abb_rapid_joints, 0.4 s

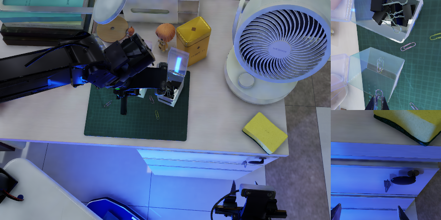R joints -2 115 23 60 -28 -15, 367 -227 -13, 74 45 -50, 51 -86 -2, 53. L joints -27 111 93 -53 -16 37, 408 149 113, 37 9 -93, -81 -46 -37, 6. Camera 219 -117 735, 26 23 -94, 57 -82 -5
T_ROB_R: MoveAbsJ [-2.3,115.3,22.9,60.4,-27.9,-14.6], vmax, fine, tool0;
T_ROB_R: g_MoveTo 52.8;
T_ROB_L: MoveAbsJ [-26.7,111.4,92.8,-52.9,-15.8,37.4], vmax, fine, tool0;
T_ROB_L: g_MoveTo 6.2;

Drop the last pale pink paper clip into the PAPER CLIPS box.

T_ROB_R: g_MoveTo 53.1;
T_ROB_L: MoveAbsJ [-22.6,114.3,87.0,-41.4,-17.1,42.0], vmax, fine, tool0;
T_ROB_L: g_MoveTo 0.0;
